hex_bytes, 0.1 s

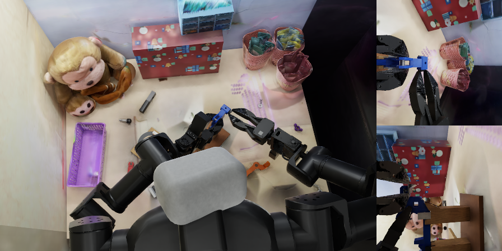R 149 1103 467, -75 24 62, -64 -3 -77, 19. L 92 1103 446, 55 51 66, 76 1 -65, 20. Camera 1266, -2 93 35, 100 2 0

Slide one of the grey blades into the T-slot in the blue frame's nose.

7FD80580D800800800D55800800800800800800FFF
